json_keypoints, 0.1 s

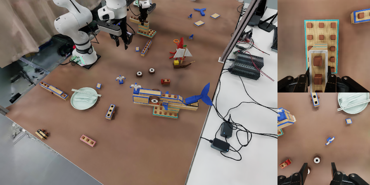R 412 -592 351, 0 0 -100, -100 -1 0, 51. L 233 17 118, 0 3 -100, -3 -100 -3, 32. Camera 838 -1160 901, -28 50 -82, 88 48 -1
{"right": {"points": [412.0, -592.1, 470.8, 447.9, -592.0, 350.9, 376.7, -592.8, 350.8]}, "left": {"points": [232.1, 13.1, 237.7, 231.9, -9.0, 116.9, 233.3, 43.3, 118.6]}}

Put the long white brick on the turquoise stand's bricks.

{"right": {"points": [411.8, -592.0, 470.9, 447.7, -592.0, 351.0, 376.5, -592.7, 350.8]}, "left": {"points": [232.0, 9.0, 225.2, 230.5, 0.5, 105.1, 230.0, 20.8, 105.4]}}
